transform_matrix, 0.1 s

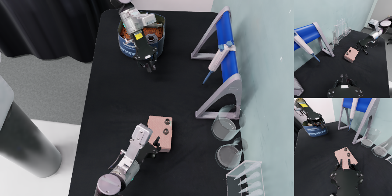R 518 -3 92, 38 79 -48, 90 -44 -1, 24. L 486 237 149, 46 -60 -66, -79 -62 1, 11. Camera 533 -286 888, -6 48 -88, 99 12 0
right matrix: 0.215 0.899 0.381 0.518 0.427 -0.437 0.791 -0.003 0.878 -0.007 -0.478 0.092; gripper: 0.024
left matrix: 0.414 -0.786 0.459 0.486 -0.509 -0.618 -0.599 0.237 0.755 0.014 -0.656 0.149; gripper: 0.011

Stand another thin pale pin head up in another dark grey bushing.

right matrix: 0.222 0.937 0.269 0.503 0.618 -0.349 0.704 -0.014 0.754 0.010 -0.657 0.096
left matrix: 0.488 -0.769 0.413 0.473 -0.592 -0.639 -0.491 0.293 0.642 -0.005 -0.767 0.160; gripper: 0.010
